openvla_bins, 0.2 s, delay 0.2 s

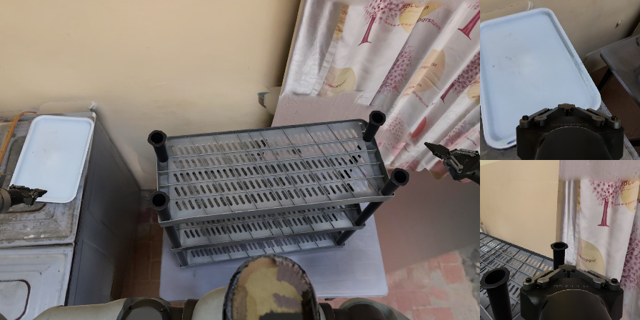R 496 -41 1002, -66 -53 53, 74 -59 32, 0. L -647 104 1260, 21 -5 98, 91 38 -17, 0. Camera 1510, 2 -45 -89

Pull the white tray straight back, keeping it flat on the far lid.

128 128 128 128 128 128 0 127 127 129 128 128 129 0
